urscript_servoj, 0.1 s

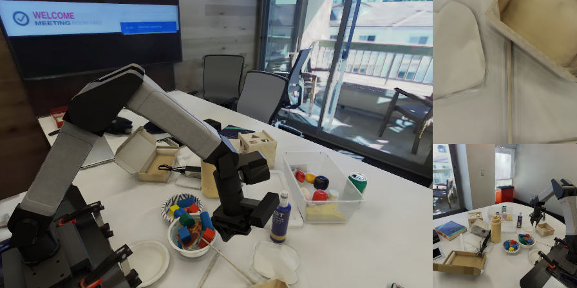R joints -28 127 84 -36 11 48, 367 -195 134, 7 -25 -96, -97 -23 -1, 28. Camera 55 -509 633, 58 67 -46, 75 -66 -1
servoj([-0.4878, 2.2167, 1.4600, -0.6250, 0.1908, 0.8296])
rq_move(160)

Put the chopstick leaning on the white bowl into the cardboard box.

servoj([-0.4974, 2.2342, 1.4404, -0.6038, 0.1829, 0.8197])
rq_move(159)
